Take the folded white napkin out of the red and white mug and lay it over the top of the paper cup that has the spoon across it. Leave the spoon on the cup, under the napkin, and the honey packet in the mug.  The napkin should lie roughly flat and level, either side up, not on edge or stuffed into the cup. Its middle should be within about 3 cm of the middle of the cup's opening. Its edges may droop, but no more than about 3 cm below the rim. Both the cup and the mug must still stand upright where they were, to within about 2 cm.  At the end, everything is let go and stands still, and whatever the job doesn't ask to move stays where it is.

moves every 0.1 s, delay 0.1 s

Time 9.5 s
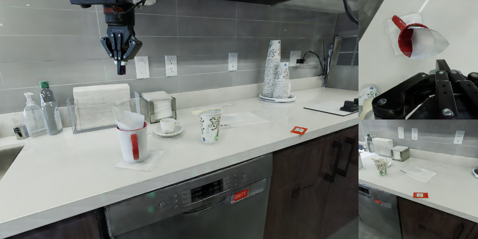C518 R461510391488599505412487545001e566443316

R490527504499498497533
R485535507498497495524
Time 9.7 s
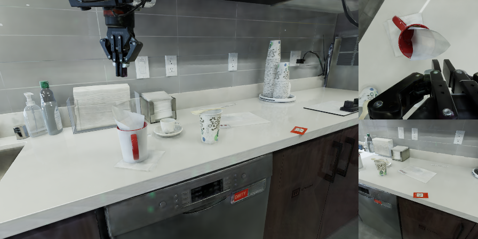C518 R460512391489599505412488545012e565444316

R481540509498496494540
R480542511498496493536
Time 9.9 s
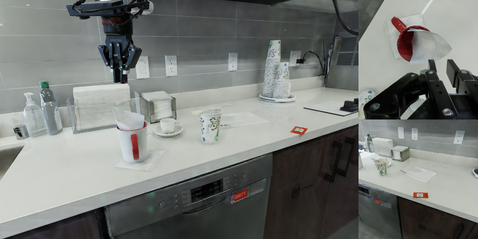C518 R458517391491600503411490544026e563447318

R484543510497496492540
R487542510497496492539
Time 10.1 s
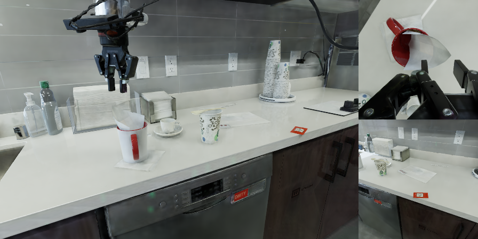C518 R455524392493600502410493543045e559451322

R492540508498497493538
R495539507500497495528
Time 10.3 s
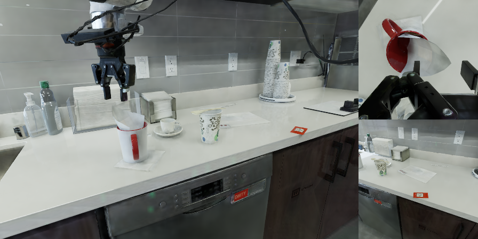C518 R453531393496600500409497542063e555455325

R499530505501497496519
R501521505502498498510
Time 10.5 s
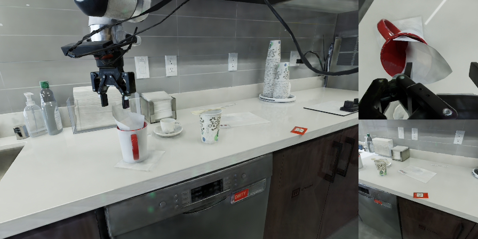C518 R452538393499600498409500541082e553459327

R502509505502498499486
R504501504503498499486
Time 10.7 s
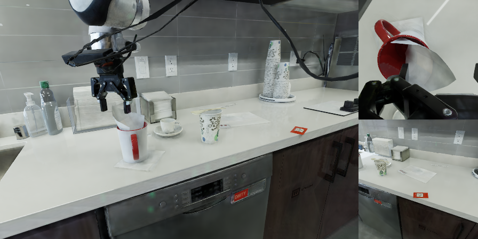C518 R452541393499600497409501541086e552460327

R505498503503498499473
R506497502503498499483
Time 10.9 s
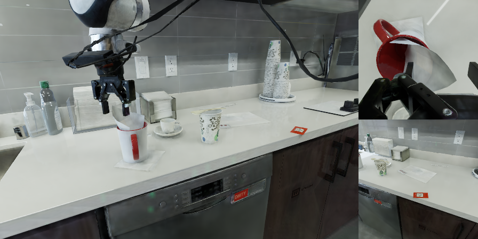C518 R452542393500600497409501541074e552461328

R507496502503498499471
R509496501503498499479
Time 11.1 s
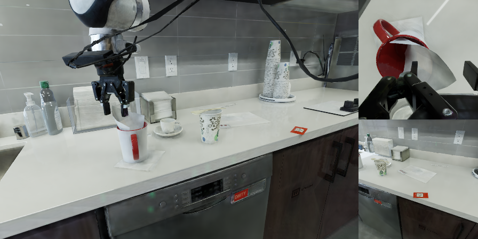C518 R452542393499600497409501541060e552461328

R510495501503498499474
R511494500503498499484
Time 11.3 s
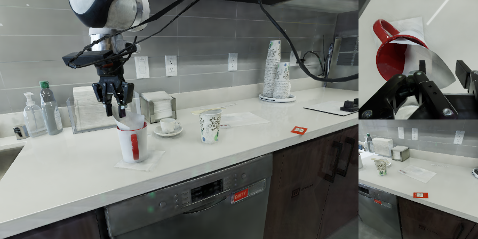C518 R452542393499600498409500541044e552461328

R512494500502498499471
R513495499502498499479
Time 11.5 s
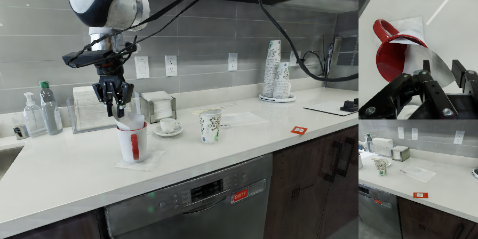C518 R452541393499600498409500541031e552460327

R514495498502498499473
R515495497502498499483
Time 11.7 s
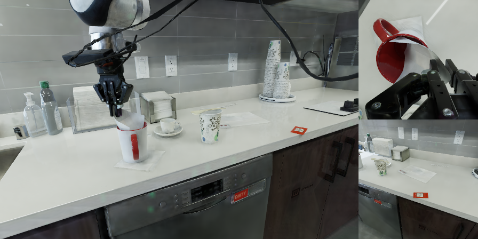C518 R452541393499600498409500541015e552460327

R515495498502498499486
R514495498502498499493
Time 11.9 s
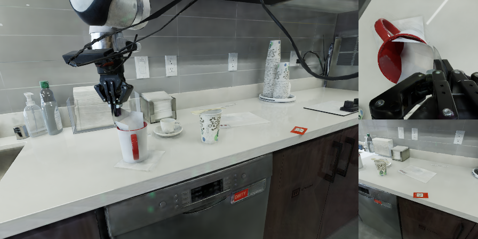C518 R452541393499600498409500541004e552460327

R512496499
R511497499
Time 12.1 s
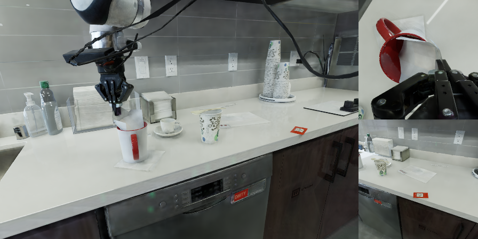C518 R453540393500600498409500541002e553459327

R511497499
R511498499
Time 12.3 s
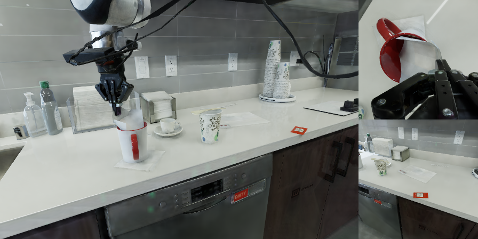C518 R453540393499600498409500541002e553459327

R510498498
R508500496
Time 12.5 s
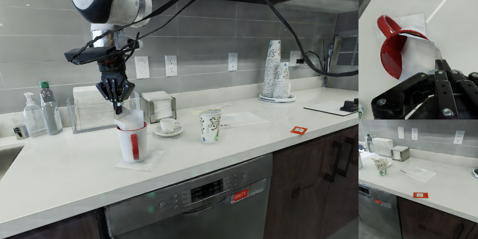C518 R454539394499600500408500540002e553458326

R505502495
R502504496
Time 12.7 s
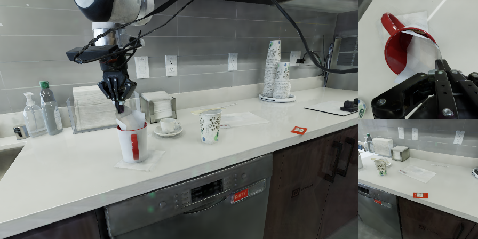C518 R456538394500600500408500539002e554457325

R499503497
R498502499
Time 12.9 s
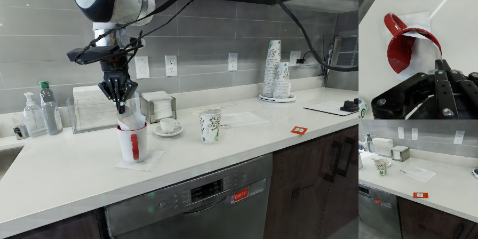C518 R456539393501600500408500539002e555456325

R497501500
R497500500
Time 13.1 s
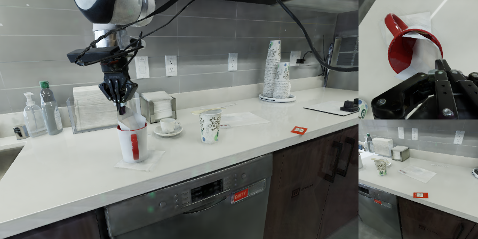C518 R456539393501600500408501539002e555456325

R497500500
R497499501
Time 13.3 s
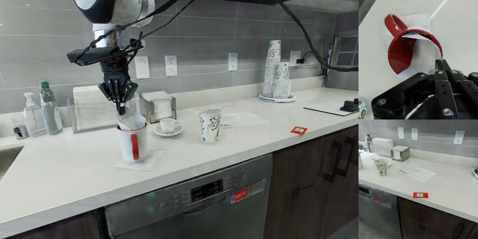C518 R456539393501600500408501539002e555456325

R498499501
R498499501
R498499502
R498499502
R498500502
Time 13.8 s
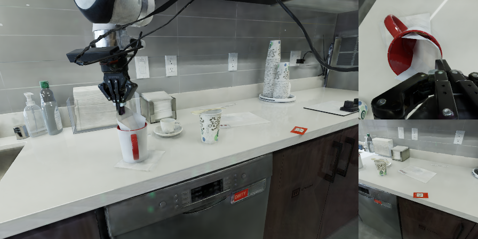C518 R456539392500600500408500539002e555456325

hold
hold
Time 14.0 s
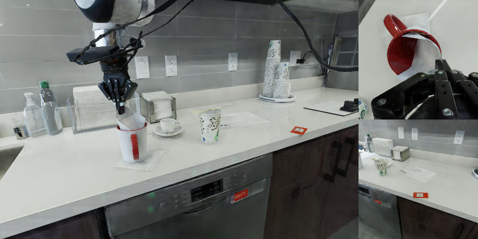C518 R456539393500600500408500539002e555456325

hold
hold
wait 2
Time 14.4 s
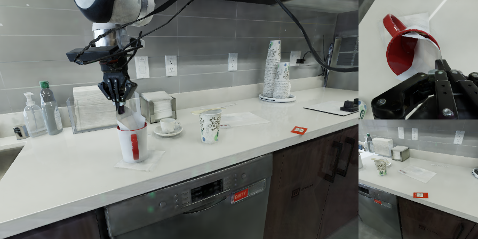C518 R456539393500600500408500539002e554456325

hold
hold
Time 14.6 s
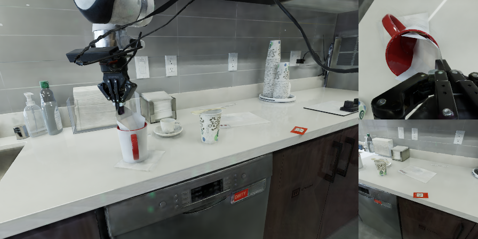C518 R455539393500600500408500539002e554456325

hold
R501499499
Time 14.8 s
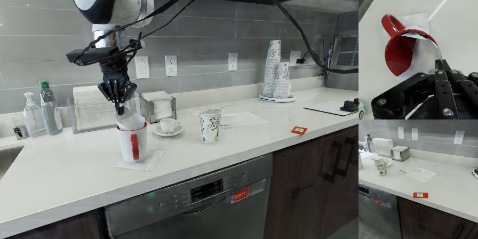C518 R455540393500600500408500539002e554457325

R501499499
R502499499
R502499499
R502499499
R502494499
R502488499
R501478499
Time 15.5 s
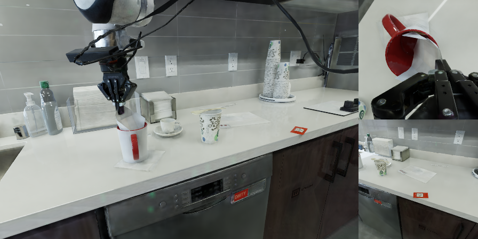C518 R456539393500600500408500539002e554457325

R501471499
R503460497501500502498
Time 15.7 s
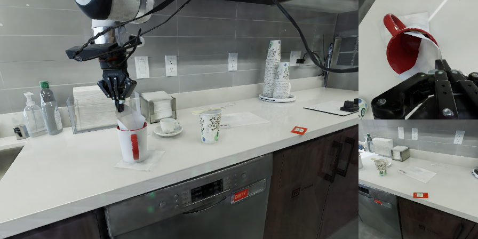C518 R455537393500600500408500539002e554457325

R505451496501500503498
R510445494502500506498
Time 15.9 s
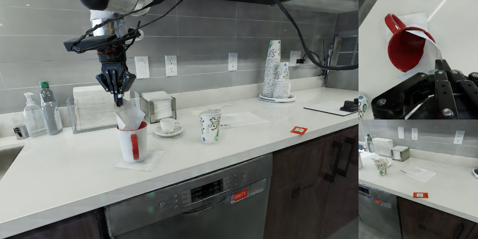C518 R455531393499600500408499539002e554456324

R514442493504500508498
R517449493504500508498
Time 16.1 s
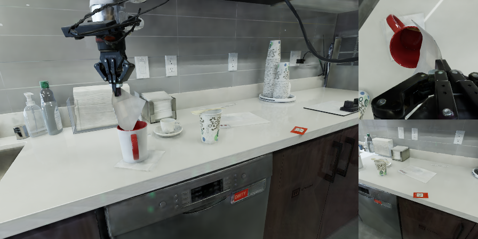C518 R455523393496600501408496539002e556453323

R520458492503500506498
R518473492503501504498
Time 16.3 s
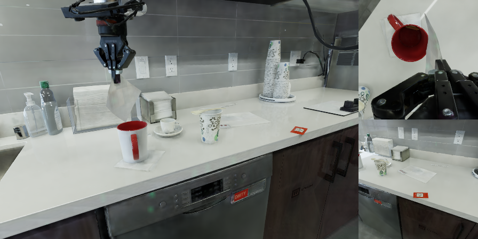C518 R456514393492600503408492539002e559450320

R515484493502501503498
R511495495
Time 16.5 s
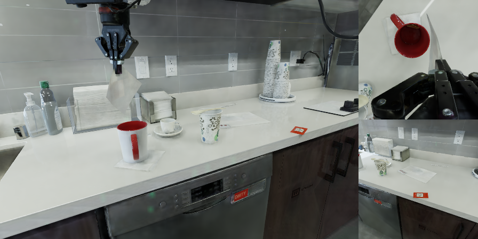C518 R458509392490599503409490539002e562447318

R508501497
R506503498
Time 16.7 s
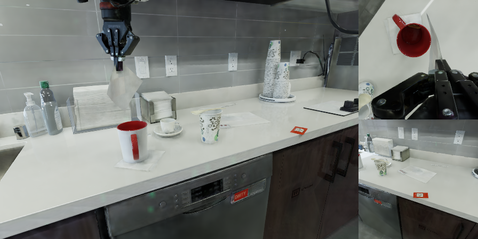C518 R459507391490599504409489539002e563446317

R505504499
R505503499
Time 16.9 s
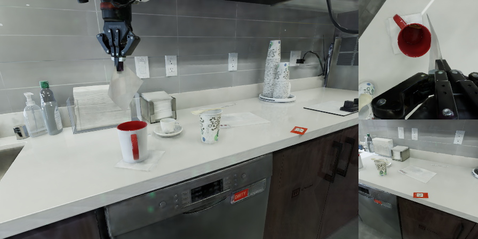C518 R459507391490599504409489539002e563445317

R505503498
R505503497
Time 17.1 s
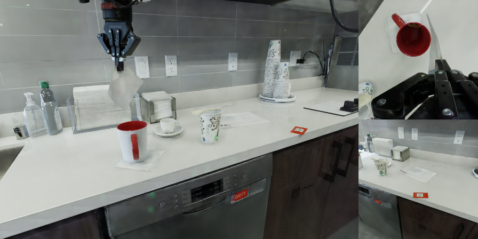C518 R460507392489599504409488539002e564445316

R503503496
R500502497
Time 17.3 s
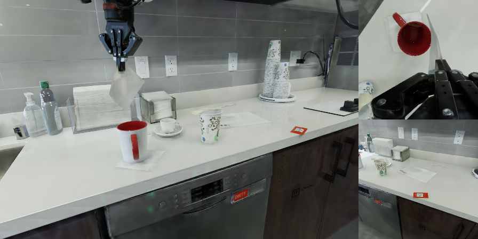C518 R461508391489599505409488540002e565444316

R499501498
hold
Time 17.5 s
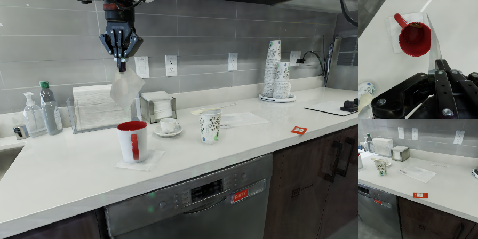C518 R461508391489599505409488539002e565443315

R498500501
R499500502
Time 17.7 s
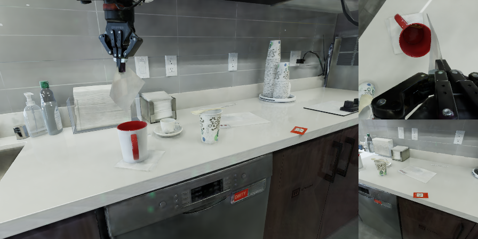C518 R461508390489599505409488539002e565443315

R499500502
R498500502
R498500501
R498500501
R498500501
R498500501
R498500501
R498500501
R498500501
R498500501
R498500501
R498500501
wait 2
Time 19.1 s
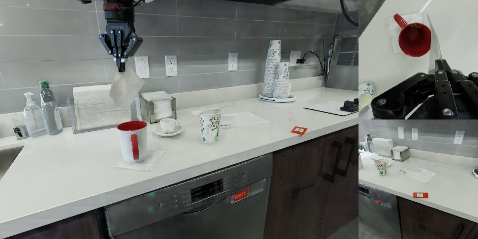C518 R461508391488599505409487539002e565444315

hold
hold
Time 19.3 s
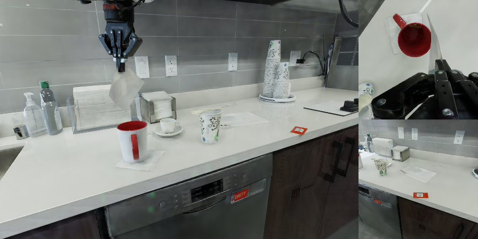C518 R460508391488599505409487539002e565444316

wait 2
R509500499500499498498
R516500498501498498498
R532501497504491491498
R547502497506485484498
